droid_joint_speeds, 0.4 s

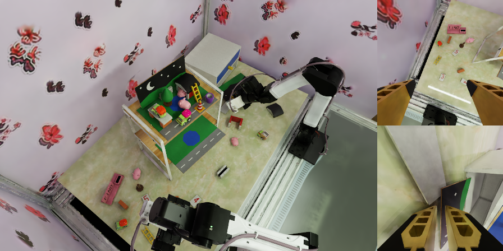R joints 3 97 37 12 9 -79, 385 -316 16, 65 -13 -75, 73 -17 66, 13. L joints 19 68 81 -73 0 0, 251 395 271, 47 17 -86, 35 -94 0, 93. Camera 119 448 1024, 31 -42 -86, -81 -59 0

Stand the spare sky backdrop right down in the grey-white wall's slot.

[0.00, 0.00, -0.01, 0.02, 0.00, 0.01, 0.86, 0.00, 0.00, 0.00, 0.00, 0.00, 0.00, 0.00]
